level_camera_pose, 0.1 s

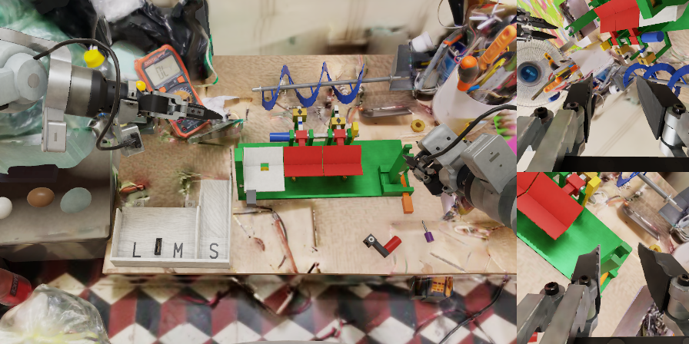R 258 667 367, -23 71 67, 73 -33 60, 30. L -81 613 402, 87 49 12, -47 72 50, 35. Camera 844, -1 90 44, 100 1 0
R564667342477571567573467560030 L480653350587549512453572550035

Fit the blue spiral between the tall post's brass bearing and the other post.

R561666351474571566565462566031 L480653350587548512453573550036
